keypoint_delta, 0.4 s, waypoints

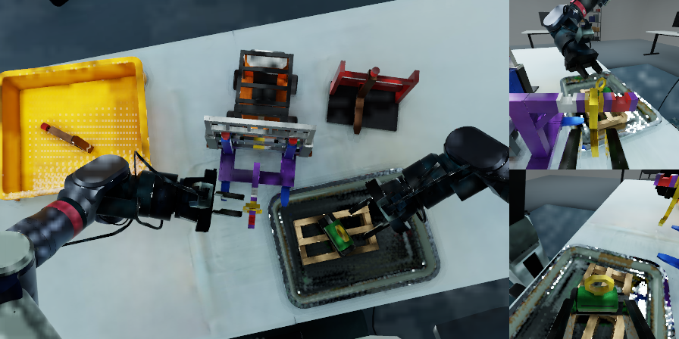R 221 875 76, -77 43 -47, -52 0 85, 47. L -35 829 103, 98 18 -12, -12 0 -99, 22. Camera 992, 0 98 21, 100 0 0

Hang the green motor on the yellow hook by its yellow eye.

R500500500503500496498500504 L453454506500501496501501505
